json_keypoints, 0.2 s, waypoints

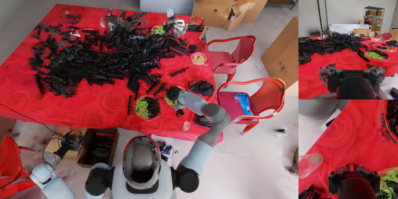R 539 -296 11, 0 -1 -100, 82 58 0, 13. L 298 447 213, 89 -37 -27, -38 -92 0, 104. Camera -90 -8 1246, 55 -2 -84, 0 -100 3
{"right": {"points": [538.8, -295.1, 131.3, 525.5, -305.3, 11.3, 552.5, -286.2, 11.2]}, "left": {"points": [191.7, 491.1, 245.9, 274.6, 389.8, 213.1, 322.1, 503.9, 213.4]}}

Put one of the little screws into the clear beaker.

{"right": {"points": [536.5, -294.9, 129.6, 528.3, -301.5, 9.6, 544.9, -289.7, 9.6]}}
